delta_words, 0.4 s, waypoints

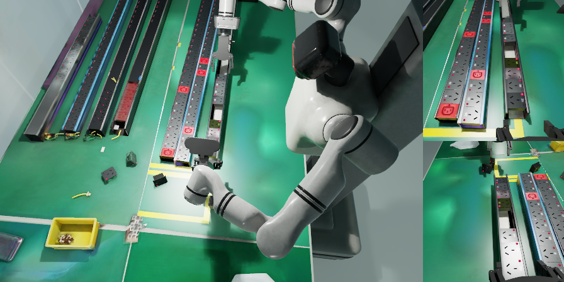R 40 863 869, -7 82 -57, -99 1 13, 61. L -13 885 445, 7 78 62, 99 1 -12, 61. Camera 1014, 0 86 51, 100 0 0

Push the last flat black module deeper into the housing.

R up 14 away 8 tipaway 0 open 1 L down 1 tipright 1 open 1
